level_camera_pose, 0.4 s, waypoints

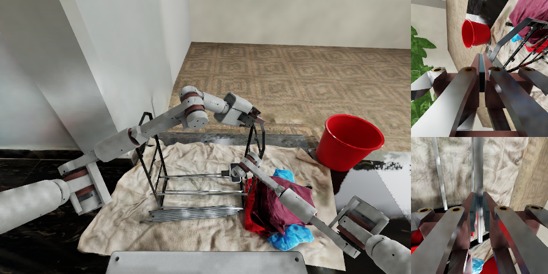R 130 857 586, 2 84 54, -6 -54 84, 9. L 188 438 518, 72 57 39, -51 82 -26, 0. Base. Camera 1029, 0 71 71, 100 0 0
R532714396502584554494446584009 L547609379572557539449582474000 B500500500

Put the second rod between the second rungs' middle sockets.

R532714396502584554494446584006 L552617389573557539450582474000
